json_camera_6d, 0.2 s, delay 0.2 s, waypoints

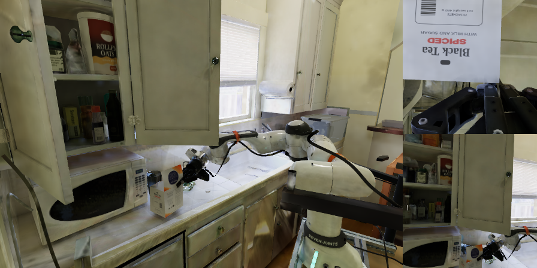R -113 244 1019, -56 53 -64, 81 15 -57, 3. Camera 632, 0 -97 -24
{"arm": {"position": [-0.113, 0.244, 1.019], "rotation": [0.204, 0.836, 0.509, 0.806, 0.152, -0.572], "gripper": 0.003}}

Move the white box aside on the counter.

{"arm": {"position": [-0.111, 0.261, 1.016], "rotation": [0.235, 0.819, 0.523, 0.804, 0.139, -0.579], "gripper": 0.000}}
